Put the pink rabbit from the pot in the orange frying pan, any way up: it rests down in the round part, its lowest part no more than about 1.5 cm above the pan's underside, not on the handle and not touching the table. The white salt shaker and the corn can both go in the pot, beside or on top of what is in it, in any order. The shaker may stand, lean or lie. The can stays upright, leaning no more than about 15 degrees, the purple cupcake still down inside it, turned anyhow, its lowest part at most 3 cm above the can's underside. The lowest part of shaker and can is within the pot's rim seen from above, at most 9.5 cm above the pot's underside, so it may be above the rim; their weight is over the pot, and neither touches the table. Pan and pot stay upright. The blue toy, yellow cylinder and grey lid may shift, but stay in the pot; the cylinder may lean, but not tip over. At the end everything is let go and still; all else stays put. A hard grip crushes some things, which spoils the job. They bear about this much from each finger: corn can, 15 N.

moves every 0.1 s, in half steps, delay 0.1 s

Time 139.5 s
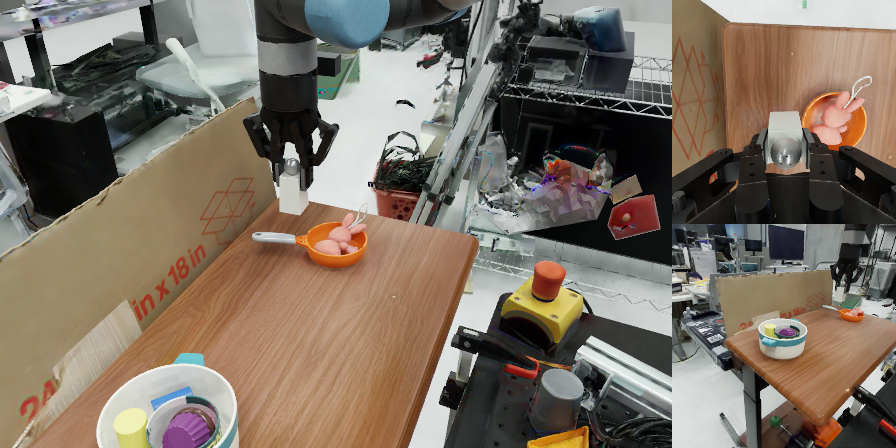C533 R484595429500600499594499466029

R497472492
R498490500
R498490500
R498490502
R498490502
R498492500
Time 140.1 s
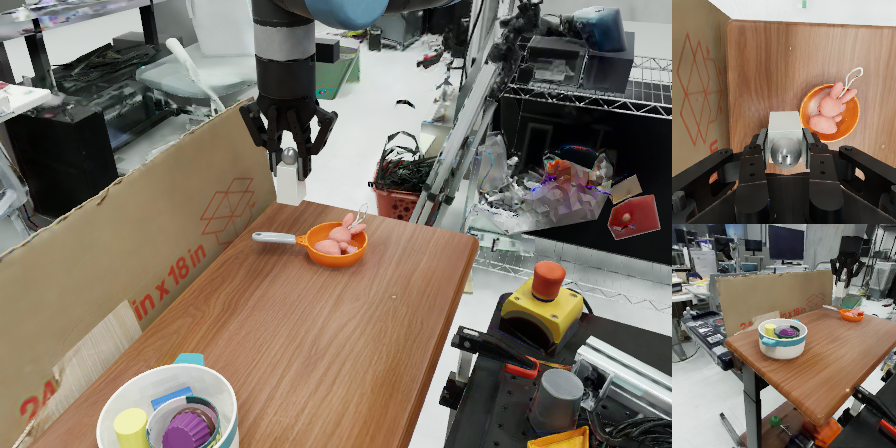C533 R484592428500600500594500466029

R498496500
hold
hold
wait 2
R485500479500494500490
R451500421500476500490
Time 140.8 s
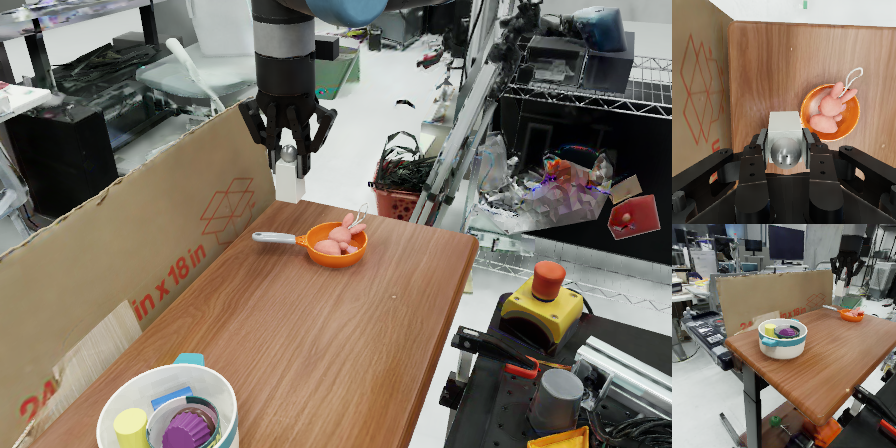C533 R483592428500600500594500467029

R412500340500454500490
R389500266500434500490
R392500221500424500490
R413502206500420500490
R444502222500424500490
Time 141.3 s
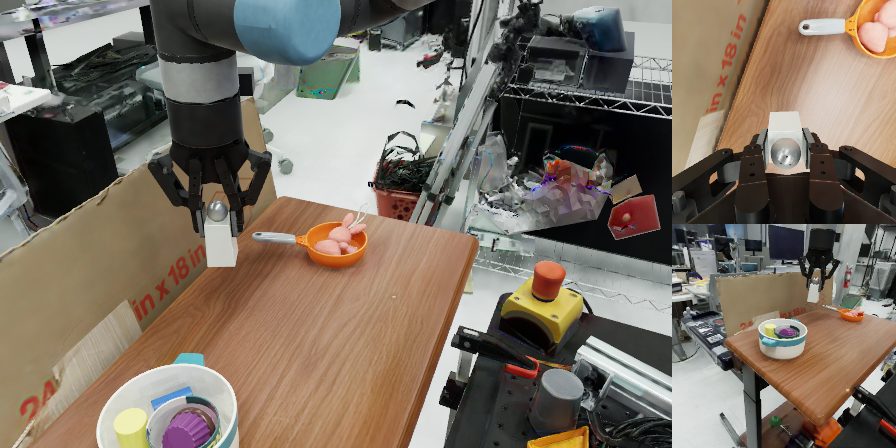C533 R463592384500600500600500509029

R471502270500438500490
R490502349500460500490
R498502434502482500490
R501502486
hold
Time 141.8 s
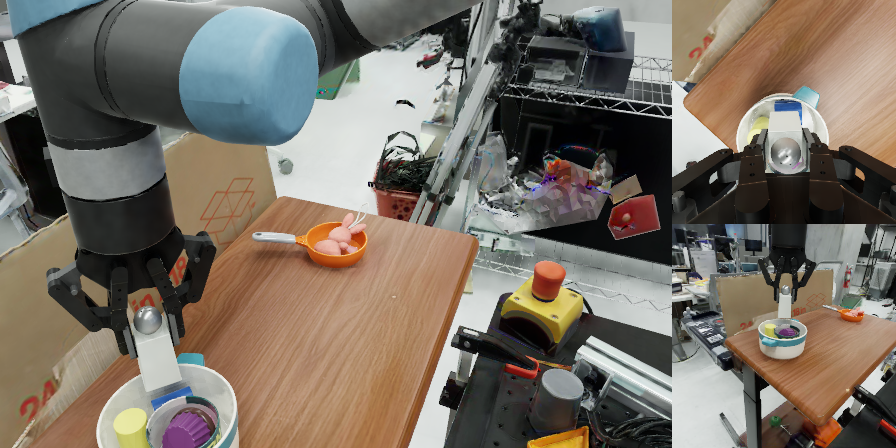C533 R458592345500600500590500544029

hold
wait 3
R500508502
R498518502
R498528502
R500534500
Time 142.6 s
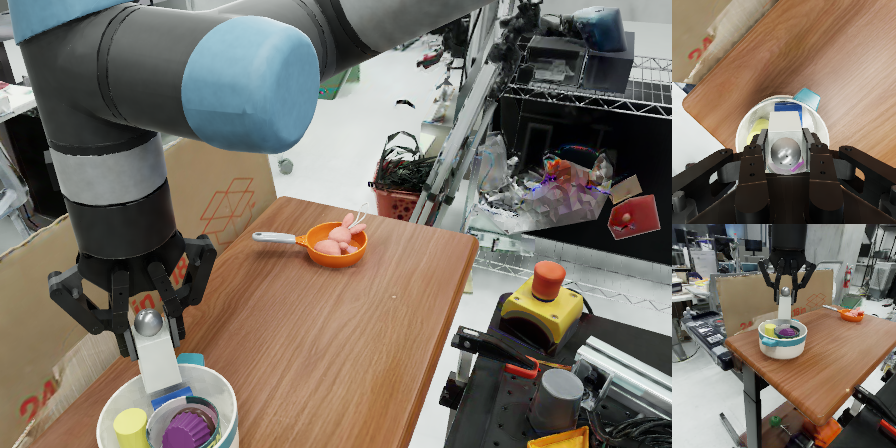C533 R457593345500600500590500544029

R502538500
R502540500
R502528500
R502520500
R502516500
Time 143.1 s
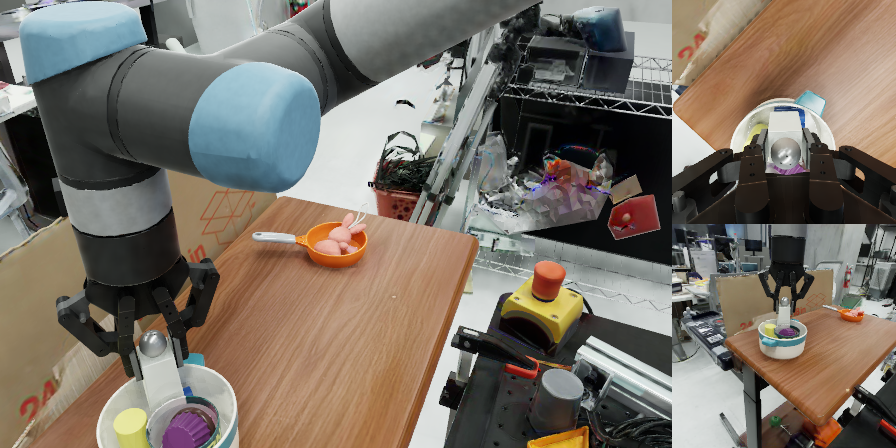C533 R457599345500600501590500544029

R500516500
R500514500
R500510500
R502510500
R502508500498500498514
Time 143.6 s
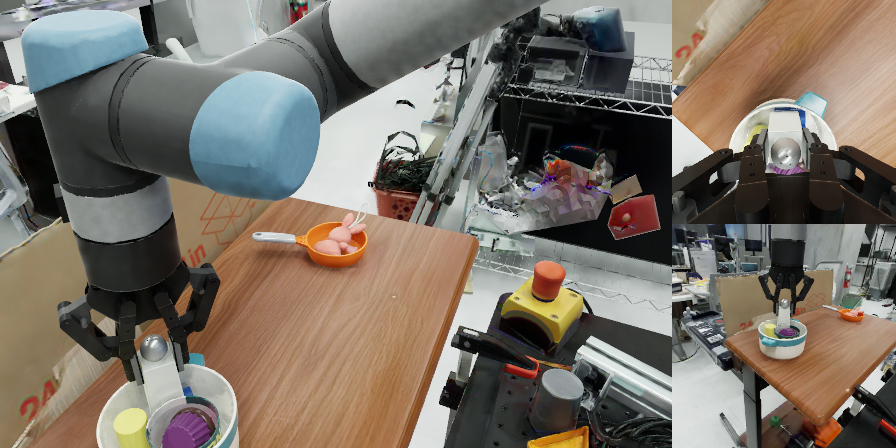C533 R457601345500600501590500544029

R502508500498500498514
R500508502498500500514
R500508502500500500505
R500496502
R500484500
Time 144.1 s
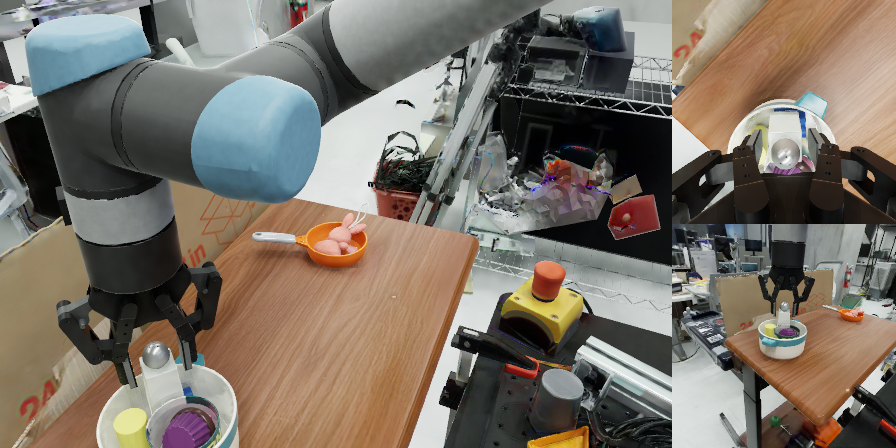C533 R457601345500600500590500544042

R500460500
R500444500
R498426500
R498420500
R500416500500500502540
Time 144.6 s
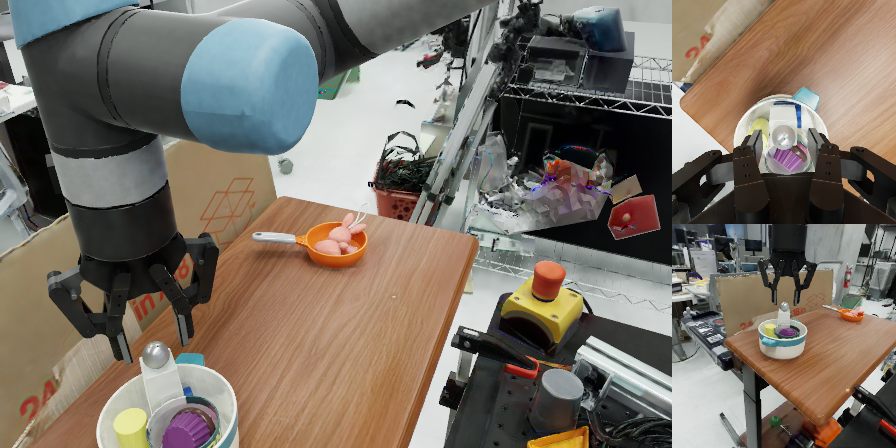C533 R458590345501600500590499544042

R504418500500500502540
R522420501500500502540
R540420503500500500530
R532446502500500500518
R514474501500500500507
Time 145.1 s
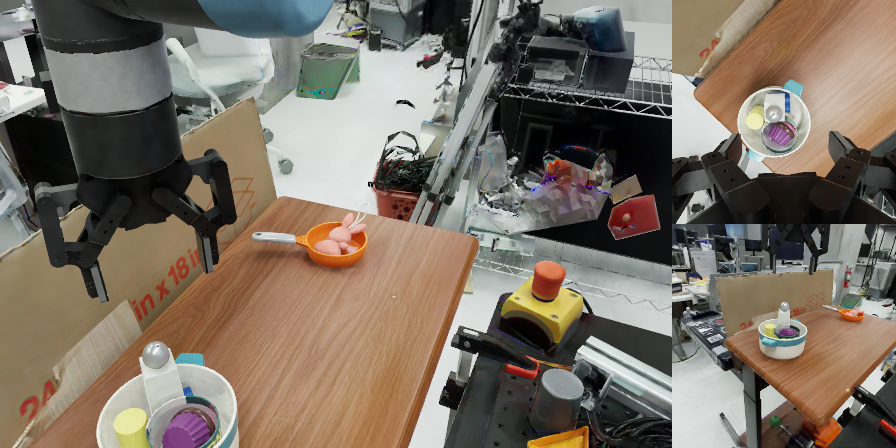C533 R463574345501600500590499544085

R500494500
R500496500
R500496500
hold
hold
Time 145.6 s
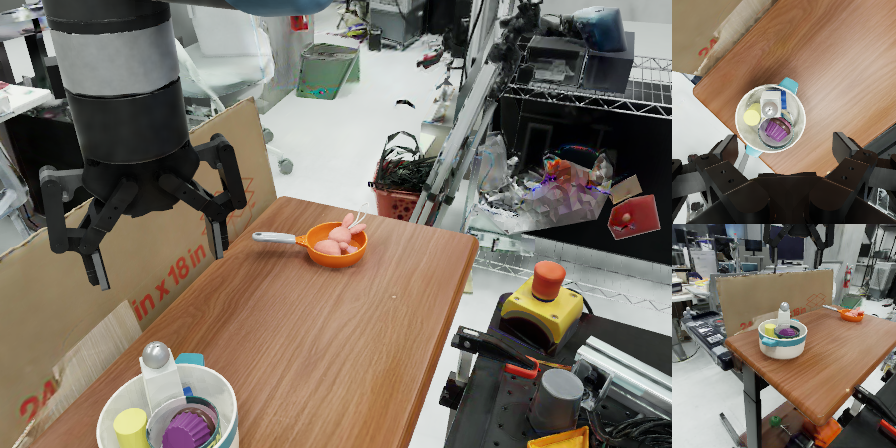C533 R463573345501600500590500544085

hold
hold
hold
hold
hold
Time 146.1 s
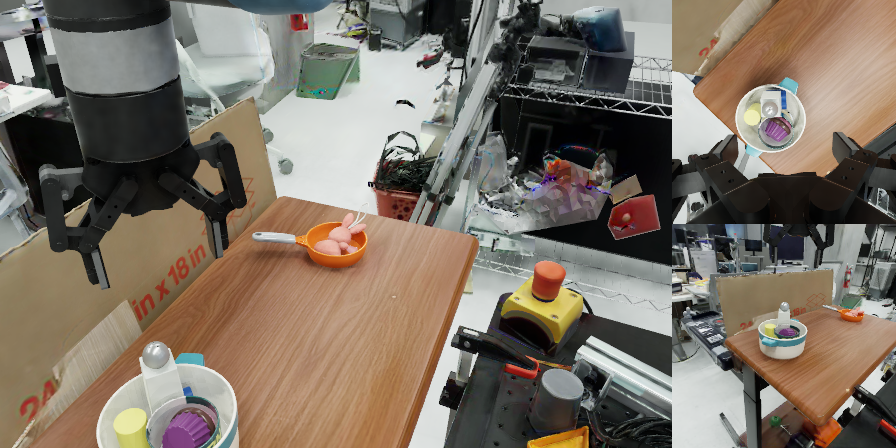C533 R463573345501600500590500544085

hold
hold
hold
hold
hold
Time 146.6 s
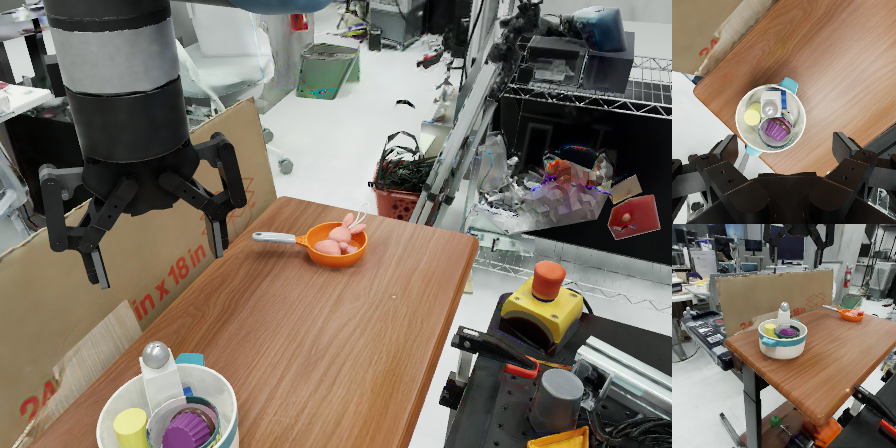C533 R463573345501600500590500544085

done
